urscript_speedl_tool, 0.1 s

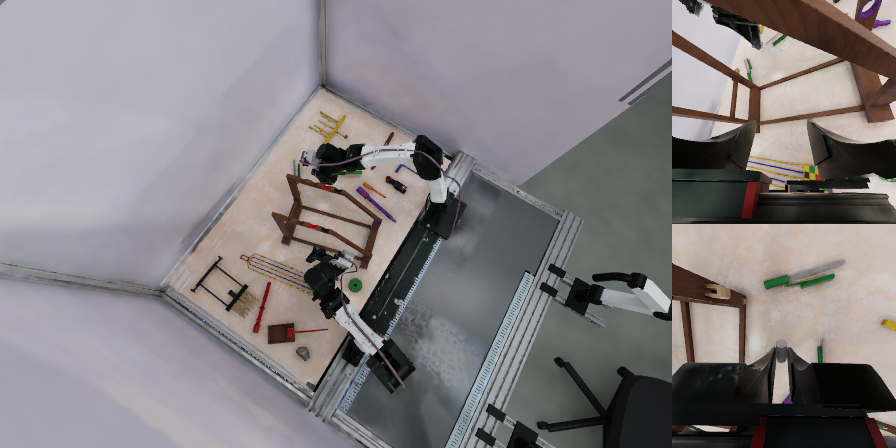R -50 1202 537, -60 80 5, 19 8 98, 17. L -29 1155 233, 14 36 92, 82 47 -31, 80. Camera 1298, 1 96 28, 100 -1 0

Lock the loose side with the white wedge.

speedl(in_tool([0.081, -0.026, -0.014, 0.06, 0.66, -0.04]), a=5) # right
rq_move(255) # right
speedl(in_tool([0.000, 0.000, 0.000, 0.00, 0.00, 0.00]), a=5) # left
rq_move(27) # left
